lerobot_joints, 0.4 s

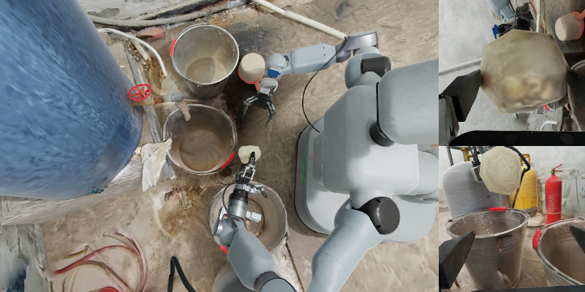R joints -87 45 29 99 45 19 -68, 306 -132 409, 27 96 3, 96 -27 -3, 101. L joints 130 43 -49 -106 49 -15 -58, 319 26 477, -14 -97 -18, 24 15 -96, 83. Camera 408 255 1516, 3 -24 -97, -99 -11 0
{"right_j1.pos": -87.3, "right_j2.pos": 45.0, "right_j3.pos": 28.5, "right_j4.pos": 99.0, "right_j5.pos": 45.2, "right_j6.pos": 18.9, "right_j7.pos": -68.5, "right_grip.pos": 99, "left_j1.pos": 129.7, "left_j2.pos": 43.5, "left_j3.pos": -49.0, "left_j4.pos": -105.6, "left_j5.pos": 48.9, "left_j6.pos": -14.8, "left_j7.pos": -58.0, "left_grip.pos": 82}

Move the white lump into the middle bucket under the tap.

{"right_j1.pos": -75.0, "right_j2.pos": 43.5, "right_j3.pos": 21.5, "right_j4.pos": 98.9, "right_j5.pos": 43.0, "right_j6.pos": 22.7, "right_j7.pos": -71.8, "right_grip.pos": 100, "left_j1.pos": 129.7, "left_j2.pos": 43.5, "left_j3.pos": -49.0, "left_j4.pos": -105.6, "left_j5.pos": 48.9, "left_j6.pos": -14.8, "left_j7.pos": -58.0, "left_grip.pos": 43}
